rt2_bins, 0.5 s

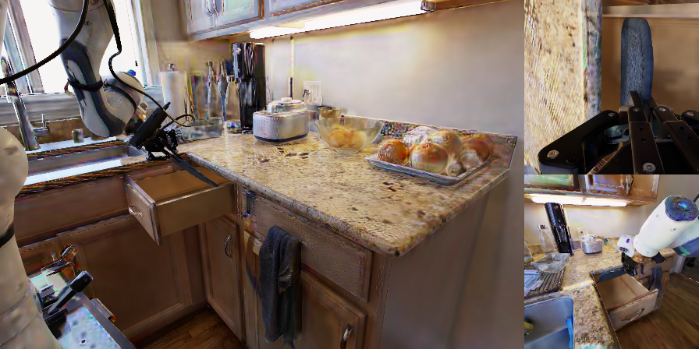R 555 353 36, 64 -18 -75, -74 14 -66, 7. Camera 3 -484 316, 72 61 -34, 64 -77 -3

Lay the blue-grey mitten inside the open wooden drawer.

0 161 122 90 128 131 127 255
